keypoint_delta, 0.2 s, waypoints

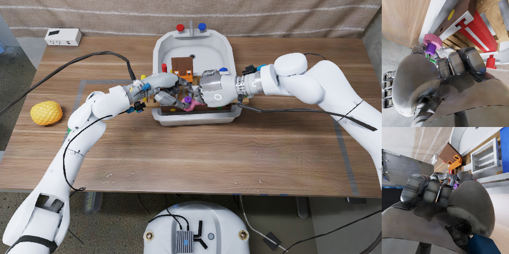R 35 641 473, -31 50 81, 94 5 33, 14, tips -45 -150 231, -44 -170 231, -20 -142 134, 1 -143 131, 21 -149 123. L -15 694 453, 58 79 -17, 30 -1 95, 20, tips -63 151 218, -63 180 219, -32 149 122, -11 150 120, 9 156 112. Camera 845, -1 89 46, 100 1 0

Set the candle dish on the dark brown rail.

R500500500513501505487499495t500500500i500500500m500500500 L500500500494500481506500519t500500500i500500500r500500500
